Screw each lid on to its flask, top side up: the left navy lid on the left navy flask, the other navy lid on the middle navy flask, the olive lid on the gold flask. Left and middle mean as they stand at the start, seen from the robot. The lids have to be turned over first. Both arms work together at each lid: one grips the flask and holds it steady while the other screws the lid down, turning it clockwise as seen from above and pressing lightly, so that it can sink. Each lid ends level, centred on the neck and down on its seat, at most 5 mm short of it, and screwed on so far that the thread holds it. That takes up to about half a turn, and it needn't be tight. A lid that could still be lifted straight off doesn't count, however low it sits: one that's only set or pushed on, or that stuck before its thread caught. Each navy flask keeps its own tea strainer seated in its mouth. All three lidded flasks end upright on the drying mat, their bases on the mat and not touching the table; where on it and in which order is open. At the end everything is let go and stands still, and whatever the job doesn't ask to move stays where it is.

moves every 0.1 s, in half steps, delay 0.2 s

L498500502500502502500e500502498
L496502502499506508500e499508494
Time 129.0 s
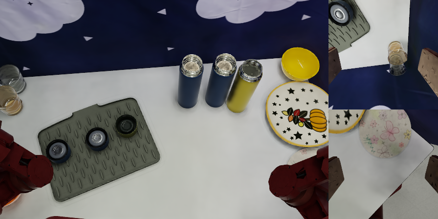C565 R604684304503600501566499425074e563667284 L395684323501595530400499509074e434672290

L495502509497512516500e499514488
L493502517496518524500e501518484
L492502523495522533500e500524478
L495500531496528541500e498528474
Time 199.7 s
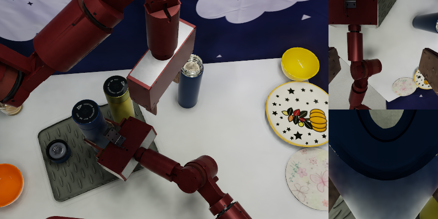C565 R454710330419527553554498584064e566699243 L500651324500600500553500585075e441614311

R496500500
hold
hold
hold
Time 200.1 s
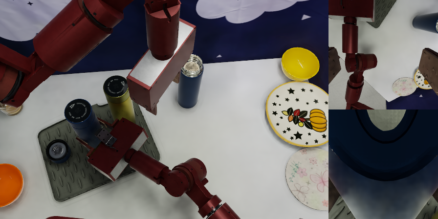C565 R450711331421527555557499582064e562698244 L500651324500600500553500585075e441614311

R500508500
R500516500
R500518500
R500518500
R500516500
R500512500e514498517
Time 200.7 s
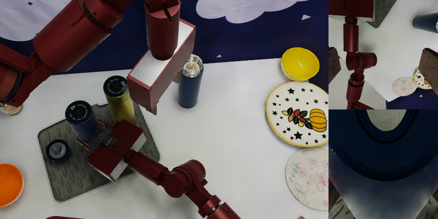C565 R450714331421527555557499582064e563698245 L500651324500600500553500585075e441614311

R500510500e514498517
R500508502
R500504500500500500514
R502502500500500500511
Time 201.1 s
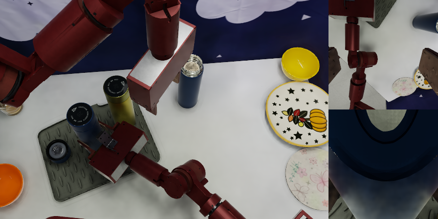C565 R449716331421526555557499582064e565698248 L500651324500600500553500585075e441614311

R502502500500500500506
hold
hold
hold
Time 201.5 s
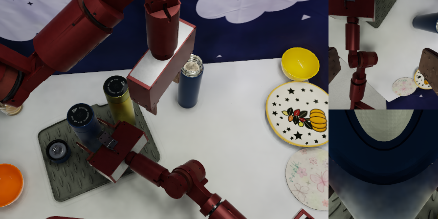C565 R450716331421526556557500582076e565698248 L500651324500600500553500585075e441614311

R506496495
R511492491
R517490488
R519488488
R517486488
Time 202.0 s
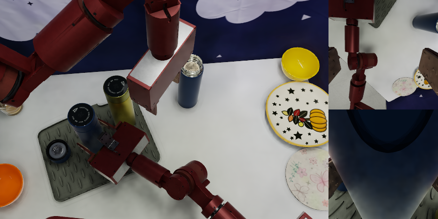C565 R451715329421526555557499582076e566699246 L500651324500600500553500585075e441614311

R517484488
R517484488
R517482488
R517480488
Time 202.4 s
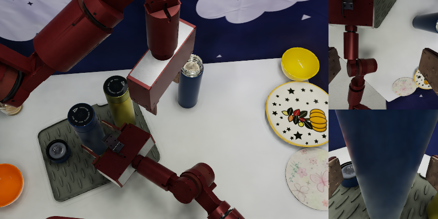C565 R455711327421526555557499582076e568700241 L500651324500600500553500585075e441614311

R517482488
R515484489e513504493
R515484489e516504497
R515484493
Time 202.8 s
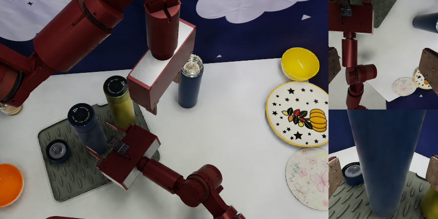C565 R459706324421526556558500582076e569702237 L500651324500600500553500585075e441614311

R513486493
R508492495
hold
hold
